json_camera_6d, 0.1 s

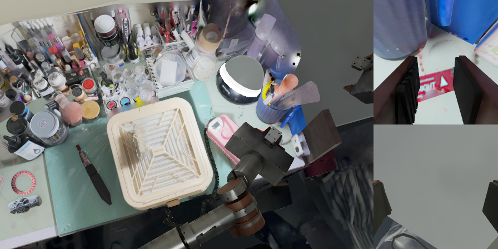R 421 -119 992, -12 0 99, 52 -85 6, 72. L 215 31 1024, 45 -34 83, 78 60 -17, 26. Camera 1021, 0 -29 -96
{"right": {"position": [0.421, -0.119, 0.992], "rotation": [-0.849, -0.520, -0.097, 0.516, -0.854, 0.063], "gripper": 0.072}, "left": {"position": [0.215, 0.031, 1.024], "rotation": [0.439, -0.722, -0.535, 0.779, 0.603, -0.174], "gripper": 0.026}}

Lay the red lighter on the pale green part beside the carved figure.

{"right": {"position": [0.421, -0.119, 0.992], "rotation": [-0.849, -0.519, -0.097, 0.516, -0.855, 0.064], "gripper": 0.072}, "left": {"position": [0.225, 0.040, 1.023], "rotation": [0.410, -0.738, -0.536, 0.805, 0.569, -0.168], "gripper": 0.026}}
